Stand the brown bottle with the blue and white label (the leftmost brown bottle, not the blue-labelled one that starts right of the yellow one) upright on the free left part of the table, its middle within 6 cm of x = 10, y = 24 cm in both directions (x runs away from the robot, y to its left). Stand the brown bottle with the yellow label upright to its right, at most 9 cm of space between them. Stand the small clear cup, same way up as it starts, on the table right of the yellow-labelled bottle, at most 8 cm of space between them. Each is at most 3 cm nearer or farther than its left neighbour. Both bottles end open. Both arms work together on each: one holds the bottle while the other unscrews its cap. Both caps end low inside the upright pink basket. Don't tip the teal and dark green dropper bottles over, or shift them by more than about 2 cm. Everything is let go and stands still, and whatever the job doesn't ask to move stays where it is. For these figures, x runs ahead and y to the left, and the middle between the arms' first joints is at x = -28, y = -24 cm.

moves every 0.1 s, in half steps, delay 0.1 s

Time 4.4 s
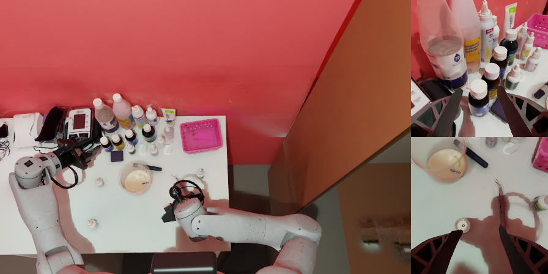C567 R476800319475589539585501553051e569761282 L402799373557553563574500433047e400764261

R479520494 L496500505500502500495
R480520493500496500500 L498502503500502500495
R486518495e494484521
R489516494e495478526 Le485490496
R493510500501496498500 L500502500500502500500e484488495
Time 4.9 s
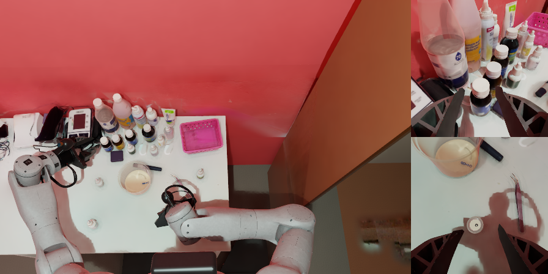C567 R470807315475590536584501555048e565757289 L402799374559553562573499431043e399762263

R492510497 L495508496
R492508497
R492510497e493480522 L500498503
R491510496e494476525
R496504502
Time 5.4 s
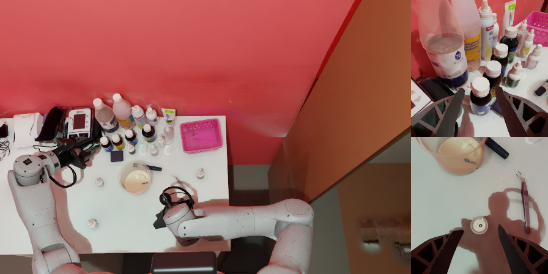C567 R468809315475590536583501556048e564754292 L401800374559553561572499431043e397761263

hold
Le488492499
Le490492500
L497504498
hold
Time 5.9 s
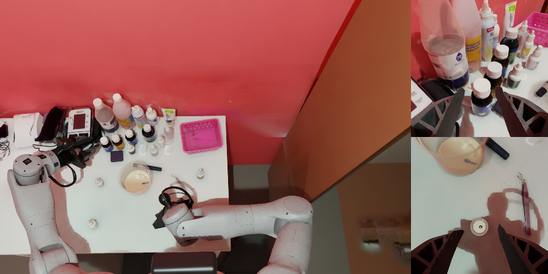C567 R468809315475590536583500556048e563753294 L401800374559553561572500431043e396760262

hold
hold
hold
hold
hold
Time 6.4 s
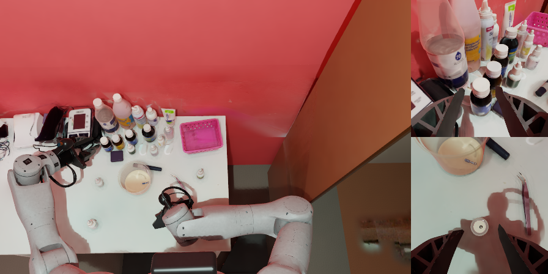C567 R468809315475590536583500556048e563753294 L401800374559553561572499431043e396760263

hold
R498524503 L511516508
R496548505 L524530515
R499558504 L531534518
R499556504 L530532520
R499544504 L522524517
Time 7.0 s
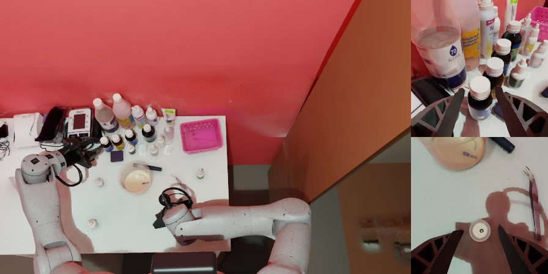C567 R467818316474589537582501557048e563755293 L405806376559553561572500431043e398761264

R499532502 L518516513
R499516502 L508506509
R500506500 L505500504
R500502500500498500472 L503498502502502501460
R500500500500498500472 L503498502502502501460
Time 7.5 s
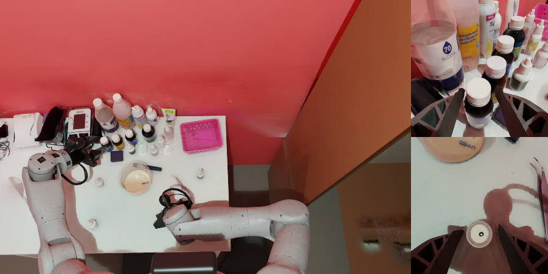C567 R467823317475590536582501557042e562756292 L407809378559553561572500431035e400761267

R503500500501500498484 L502500501500500500472
R503500500501500498492 L502500501500500500473
R500500500500500500492 L502498501500500500473
R500500500500500500492
R500480500 L500478497
R500458500 L496456495
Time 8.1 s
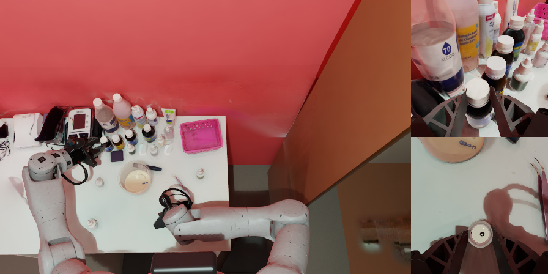C567 R467823317475590536582500557029e562755292 L408808378559553561572500430028e400761267

R498418503 L490438493
R499390504e499460534 L489432492
R495416506e499458534 L492456494
R496456509 L494484498
R500482503
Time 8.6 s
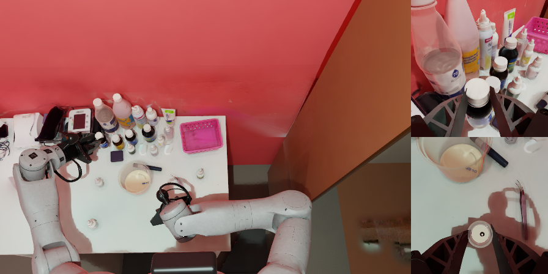C567 R467805317475590536582500557029e562749298 L406796377559553561572500430028e397760264

R500484500
R499484502e498462526
R499484502e497454530
R499484504 Le490492497
R498490499 Le490492497
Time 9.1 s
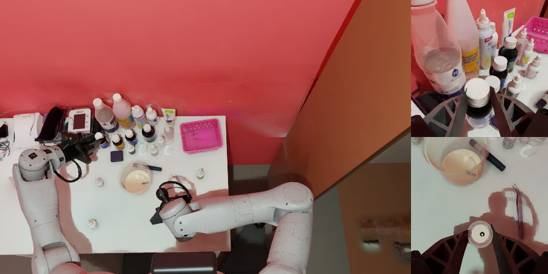C567 R467802317475590536583500556029e562743302 L406796377559553561572500430028e397760264

R498494499e498478513 L498504499
Re499480512
hold
hold
hold
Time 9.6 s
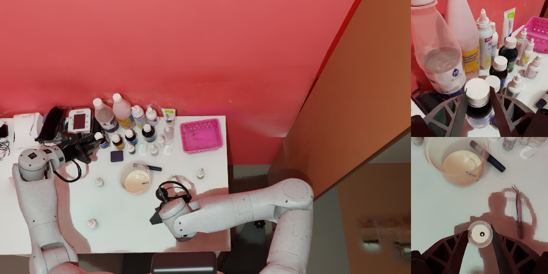C567 R467801317475590536582500557029e561740303 L406796377559553561572500430028e396760263

hold
hold
hold
R472500504500494500490 L478500479500494500490
R442500507500488500490 L460502457500488500490
R429502512502488501490 L446506445500486500490
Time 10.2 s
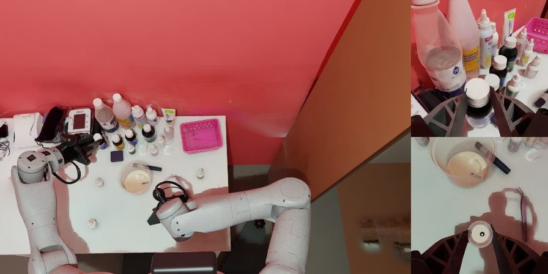C567 R463801317474590535580500559029e558740304 L404796375557553563574500432028e395760260

R430502513502488501490e440478523 L449508444500486500490
R430502513502488501490e439474522 L448506443497484500490
R432502517503488500490 L449504444497486500490
R433504512503488500490 L449504444500486500490
R432502514503488500490 L449506444500484500490
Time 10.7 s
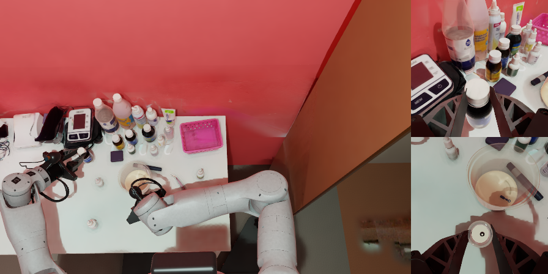C567 R444801318468589532573501569029e543737308 L391796362549553569582500442028e394762245

R433502512501488498490 L450506443500486500490
R432502514502490501490 L452506444498486499490
R431502516502490501490 L451504446500484500490
R432502514503488500490 L451504446500484500490
R432502514503488500490 L452506444498486499490
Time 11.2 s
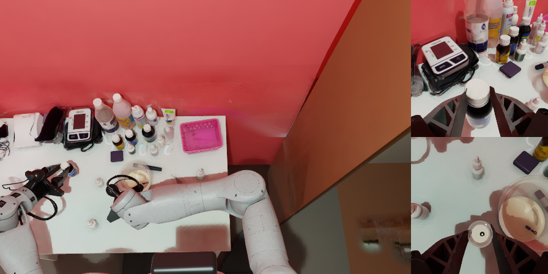C567 R426802320464589529564501577029e528736308 L378797348539553576589500454028e395762232

R433504512500488500490 L451504446498486499490
R442512514500490500490 L451504446500486500490
R451520516503492500490 L452504444500486500490
R466536512 L457510448500486500490
R477546508501496498490 L461516456500488500490
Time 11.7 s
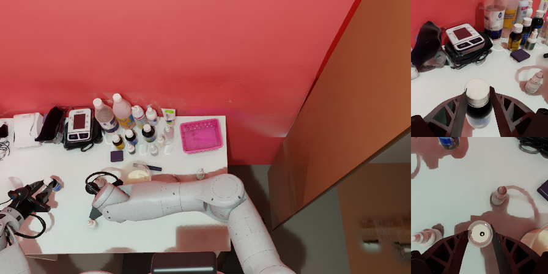C567 R410804322460588526556500583029e514734305 L365798335529553580594500466028e397762223

R492562504 L478536473500492500490
R499572504 L488556486
R504570501 L499554494
R504560501 L500540500
R503542502e496528482 L500520503
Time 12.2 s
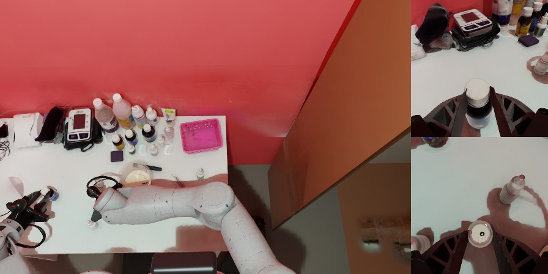C567 R407819323460588526555500584029e510738301 L361807330525553581595500470028e400763221

R502526501e499526484 L502508501
R500514497
R503506500
R503504500500500500514 L500506500501500498528
R503504500500500500514 L502510501504500498528
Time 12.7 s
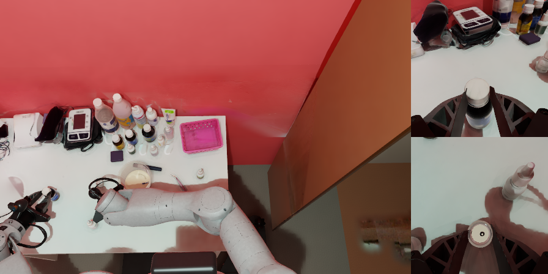C567 R407823323460588526555500584030e509742298 L361809330525553581595500470030e400764222

R505474504498502499510 L502524501515500494523
R505444506498504499500 L503536502524500491500
R498432509 L502542501523498490500
R502438521496510505500 L503530502516498492500
R505438536495518506500 L502522504512500494500
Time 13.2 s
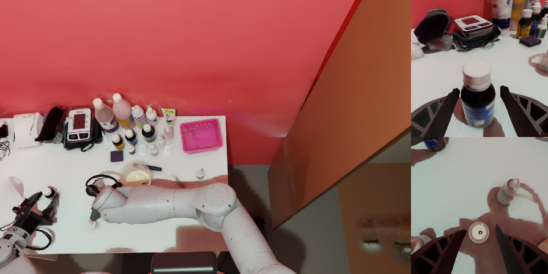C567 R407813324461588526557501582042e511739300 L361816330527538588595501470055e402767226

R509436544495522506500 L502518504514500495500
R504456528496514505500 L500514503508500496500
R504458531495514504505 L502506501
R508448536494520505505
R508440546495524506500
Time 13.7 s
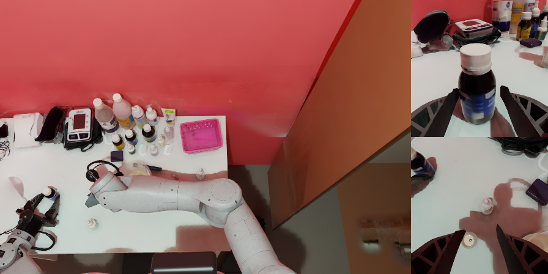C567 R409802330462588527567507574044e513737303 L361819331528531591596500470055e403768230

R506458532496516505500
R504464528496512502506 L502498501500500500460
R507466528496514502506 L500498500500500500460
R504466525498512503500 L500498500500500500460
R501474518498510503500 L500500500500500500461
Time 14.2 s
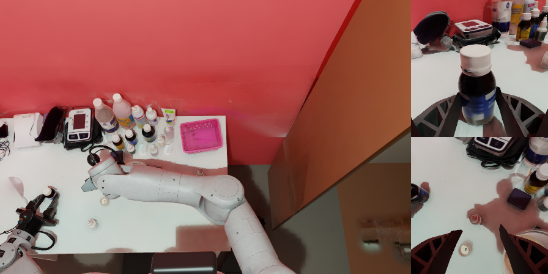C567 R411790339463588529578513561052e513733304 L361819331528531591595500470039e403768230

R502480517498508503500 L500500500500500500461
R503484512499506502500e500480507 L500500500500500500461
R503486512499506502500e500480507
R504488515
R504490511500506500500
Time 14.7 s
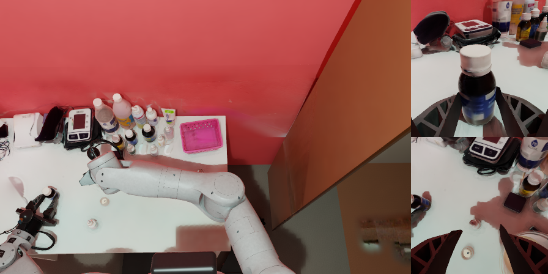C567 R411786342463588529581515557052e513730305 L361819331528531591595500470039e403768230

R504490511
R501488508499504502500
R500492507
R501496506
hold
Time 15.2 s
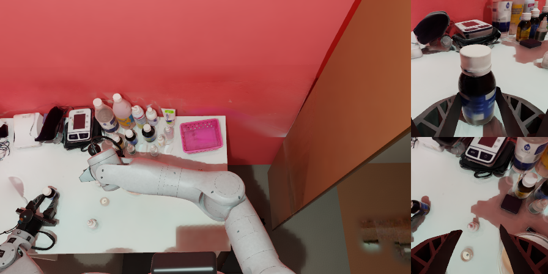C567 R411784344463588530583516554052e513729306 L361819331528531591595500470039e403768230

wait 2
L500452500
L500406500
L508400503504502505490
L521420506505502506490
L540454513507504510490
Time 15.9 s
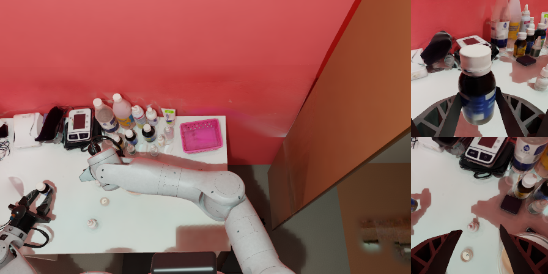C567 R411784344463588530583516554052e513729306 L362803332529531591595501470039e404767224

L554476521509506514490
L566494525509506514490
L568498526511506516490
L571500526512508514490
L570498527512508514490
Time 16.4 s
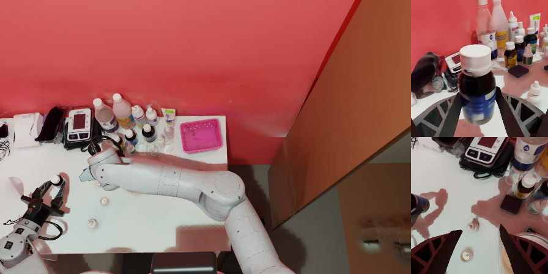C567 R411784344463588530583516554052e513729306 L376798337529527592592516466039e411770220

L568498529511508516490
L570496530512508517490
L570494530514506515490
L568494529512506514490
L565494526510508513490
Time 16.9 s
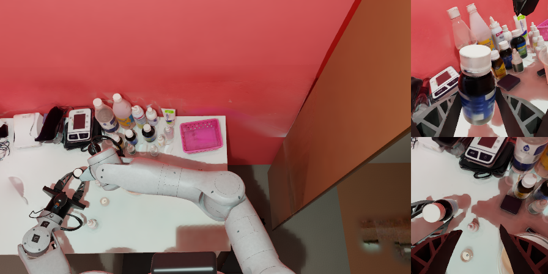C567 R411784344463588530583516554052e513729306 L393798344531522592586534463039e418773220

L555494524509506512490e528512509
L544496521508504509490e526510509
L535488514508502506490
L528484506505502506490
L523484502504502505490
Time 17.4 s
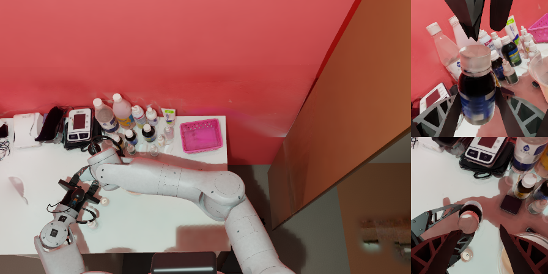C567 R411784344463588530583516554052e513729306 L405796349533519592581544462039e423775221

L519490502
L510494503
L510486497
L510476493
L509484494
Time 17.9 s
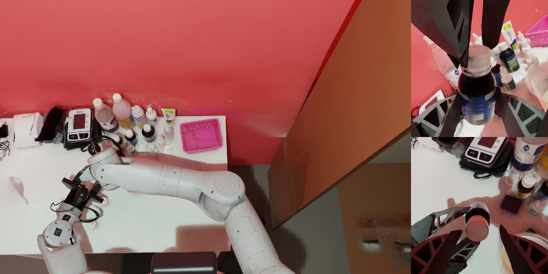C567 R411784344463588530583516554052e513729306 L408793349534518592580545461039e425775220

L502496497
hold
hold
hold
R497498498498500499488
R494498498498500499488
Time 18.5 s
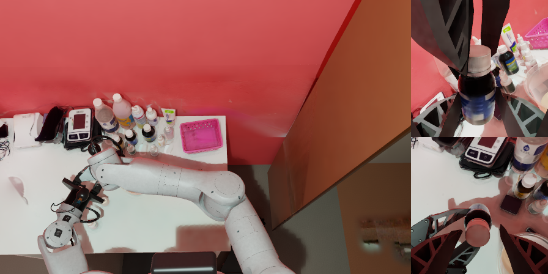C567 R411784344463588530583516554049e512729306 L409792348534518592580546461039e425775219

R494498498500500500460
R498500499502500501460
R500500500500500500473
R500500500500500500473
R500502500500500500473
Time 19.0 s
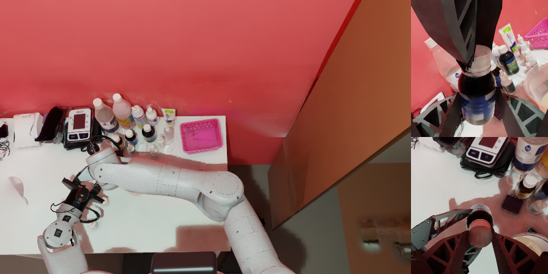C567 R411783344463588530583516554028e512728306 L409792348534518592580546462039e425775219

R500502500518458486490
R500500500536416472490
R504500501541404466490
R504500501542402464490e495392514
R506498502545398464490e482364501
R508498503551386458490e470360487 L504498501
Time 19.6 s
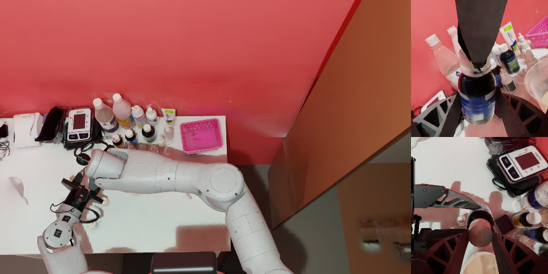C567 R410784343462588529531483594028e512715308 L408792348533519593581545462039e425775219

R510500503555374454490e462374474 L506498502
R513500502558368449490e461398468 L509498502
R520488497540412463490e483434480 L512498501
R522476494515472484490 L512498501
R509482494
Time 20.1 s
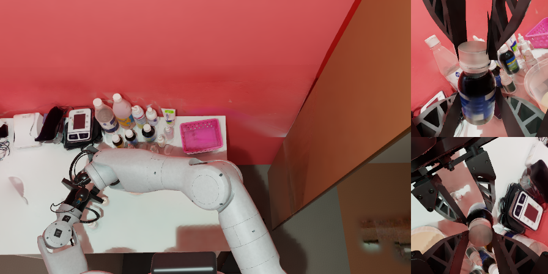C567 R411782343463588530450454573028e507694305 L409792348534519592580545462039e425775219

R501492498
hold
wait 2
R514484498499504502490 L488508499
R526468495498508503490 L478516499500500497490
R543480510495522506490 L456520489493496490490
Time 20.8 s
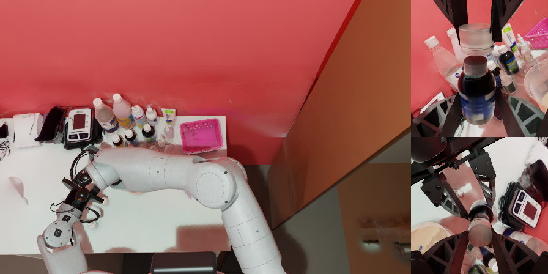C567 R414778342464588530451454574028e510692306 L408793349534518592580545461039e425775219

R552504521493532510490 L438514479488494486490
R558518526490536510490e560538530 L429512474488492486490
R555520524490536510490e558542526 L428514473488492486490
R553520522489536512490 L429516472489492484490
R555518524490536510490 L429516472489492484490
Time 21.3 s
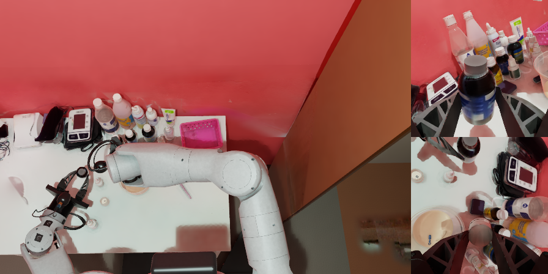C567 R428779350466587536480456587028e524696311 L393795343532521592587531462039e419773220

R556518525490536510490 L429516472486492485490
R555518524489536512490e546524509 L428514473488492486490
R555518524490536513490e544518505 L429512474488492486490
R557516530493536510490 L429514474489492484490
R558520526491536508490 L429510474489492484490
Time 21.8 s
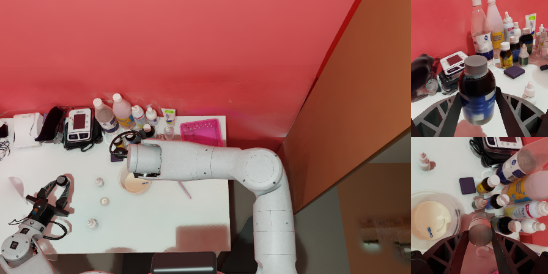C567 R442783357471587540515463592028e536704314 L376799337530527592593514465039e412770221

R555518526490536510490 L429512474489492484490
R555518526490536510490e534510498 L441520478491494488490
R557518528492538511490e531496498 L450532483492494491490
R560514533494538508490 L470546490495496494490
R562518531493536510490 L484556495
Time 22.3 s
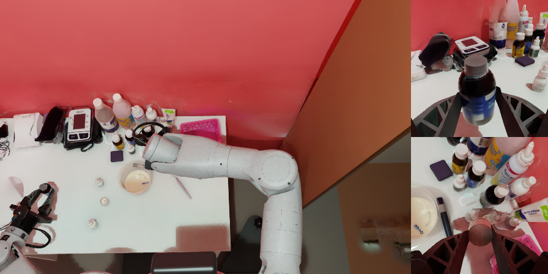C567 R457787365477588542548473583027e546709314 L362805331528531591595502470039e405768224

R557518530492536511490 L494562498
R559518532490538510490e522494497 L497560500
R556516532493538510490e520490497 L499544502
R564514538495538506490 L500528500
R563516532493538510490 L499510502
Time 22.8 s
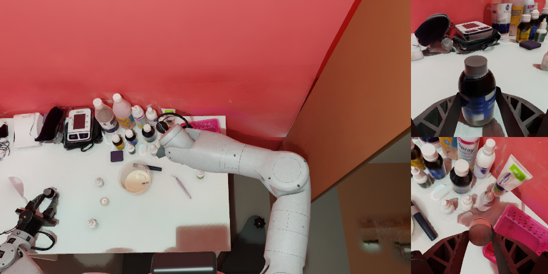C567 R470791372482589542573484566027e552710313 L361818331528531591596501470039e403768230

R559518532492538511490 L500504500
R559518532492538511490
R560518533491538508490
R560522530492530507490 L497480490498500499517
R557528528495522506490 L495458484498500499517
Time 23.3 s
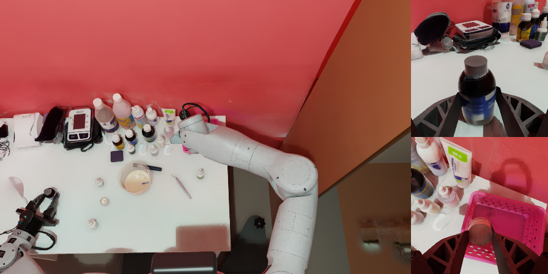C567 R487795381488591540593496536027e558714312 L361818331528531591596500470040e403768230

R544528515498512503490 L493446482500500500515
R527522508 L497456480
R516516505 L498464483
R516514505 L496472485
R515512504 L497476488
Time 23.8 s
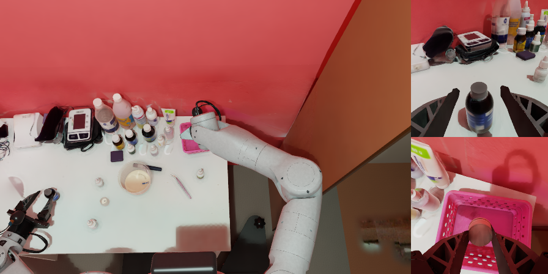C567 R495800384489591540596499529027e561716311 L360807327528531591595500470055e404767224

R513512502 L499480492
R512510501 L500484493
R510508500 L500488493
R507508500 L499492494
R504506501 L499492494
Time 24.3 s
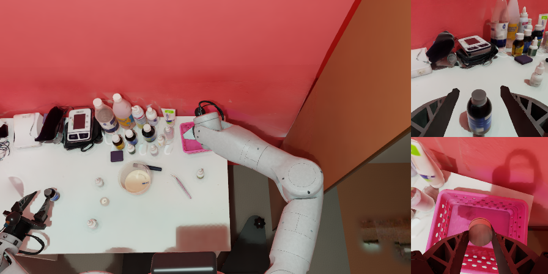C567 R497801385489591540596499529027e562717310 L359802326528531591595500470055e404766221

R503504500 L499490494
R501504498 L498490493e494490485
R501504498 L499494494e492490487
R501504498
hold
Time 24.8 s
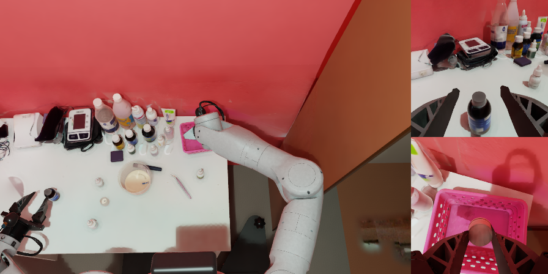C567 R497802385489591540596499529027e562717310 L359800325528531591595500470055e403765219

hold
hold
R498528506 L523498520496500502500
R496556512 L544498538493500502500
R494574511 L558498546493502502500
R495574514 L558500546492500501500
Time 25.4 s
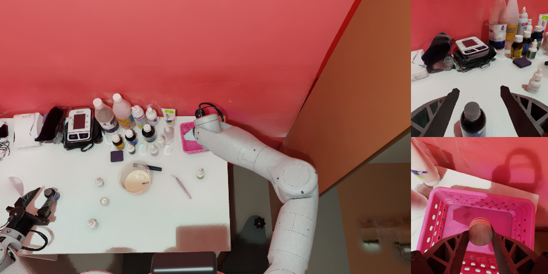C567 R497809387489591540596499529027e559721311 L364800330528535590596500471055e404766219

R496566512 L557496548492500504495
R497558510 L558496546492502504495
R498534506 L558496546493502502500
R499516502e494520495 L558494549493502502500
R499504504e498514496 L558494549493500502500
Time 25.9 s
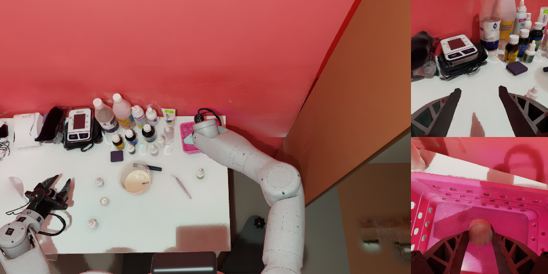C567 R496822389490591540596498529027e552728311 L378800341527543586596500471051e407768221

L557494550493500502500
R500480497500500500514 L558496549492502501494
R499462492500500500512 L557494550493502502494
R500438493502500501510 L551492546496502502495
R500428490 L546492539497500500500
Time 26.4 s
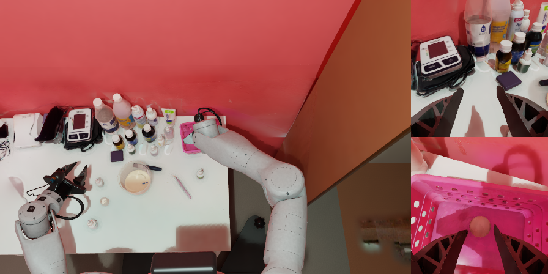C567 R497819388490591539596498529038e555727310 L392800353526550583596500470045e408770227

R499432492 L536496532497500500500
R498432489 L538498533
R501428488 L540498537499500502500
R500430490e526482495 L538498533
R498446493e519488494 L542498537
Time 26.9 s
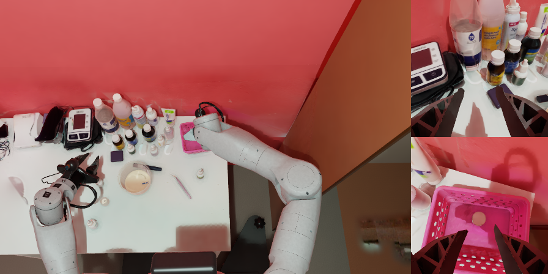C567 R498802385490591539596498529038e562720310 L401800361525553581596500471044e410773233

R496464492 L542502537
R499474494 L537502530
R500482500 L528502526
R499492502 L523502522
R500496500 L521502518
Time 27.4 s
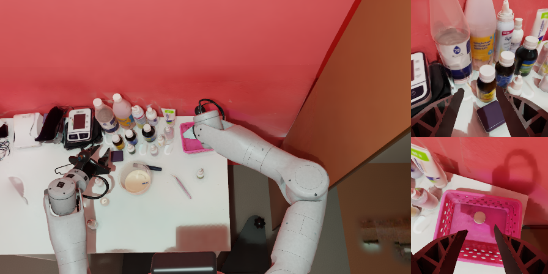C567 R497795383490591540596498529038e565718309 L410800369525552582595500470044e413774239

L516502515
L513502512e515506516
R499496502 L512502511e515506514
L511502508
L506502505
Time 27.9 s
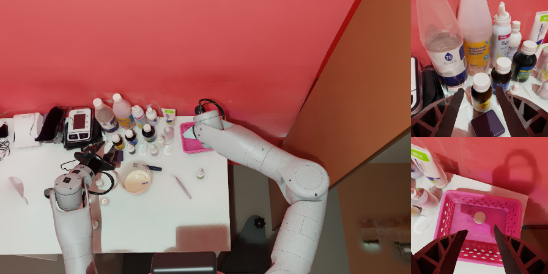C567 R497795383490591540596498529038e565718309 L413800372525552582595501470044e416775242

L508502506
Re499488502 L508502509
Re499486502 L510502507
L505502504
hold
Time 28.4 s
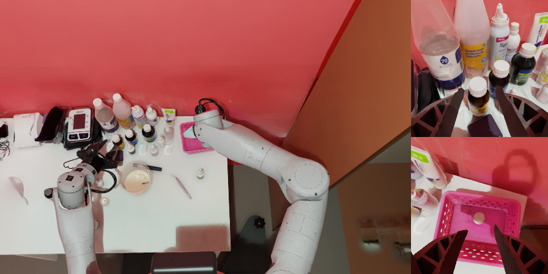C567 R498795384490591540596498529038e565716309 L415800374525552582595500470044e417776243

hold
hold
hold
hold
hold
L502516514
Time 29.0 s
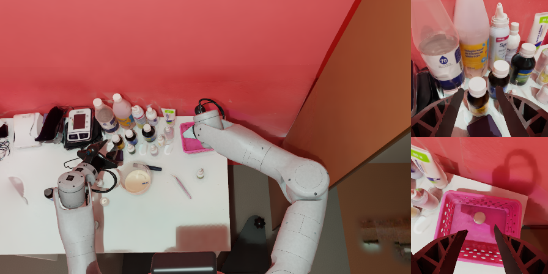C567 R497795383490591540596498529038e565716309 L416800374525552582596500470044e417776244

L505530526
L509532532
L510528533
L509520524
L507514518
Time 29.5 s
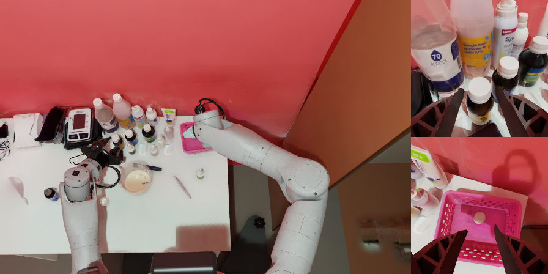C567 R497795383490591540596498529038e565716309 L417807379525553581596500471044e418776248

L501506508
hold
L500498500500500500460
L500498500500500500460
L502498501500500500471
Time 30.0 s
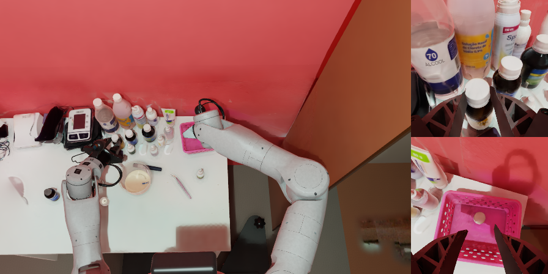C567 R497795383490591540596498529038e565716309 L417809381525553581596500471028e419776250

L500498500500500500473
L500498500500500500473
L500500500500500500473
L498474499
L498450496
L496420495
L496408492
